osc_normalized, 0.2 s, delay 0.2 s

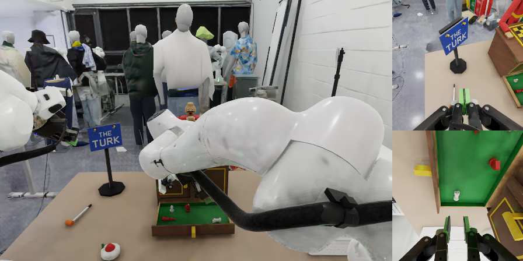R 424 -54 125, 11 -43 -89, 99 16 4, 27. L 436 378 331, 71 -13 -69, -18 -98 0, 0. Camera -309 -22 623, 94 0 -33, 0 -100 -1

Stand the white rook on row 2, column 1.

[0.012, -0.020, -0.083, 0.002, -0.011, -0.054, 0.35, 0.000, 0.000, 0.000, 0.000, 0.000, 0.000, 1.00]
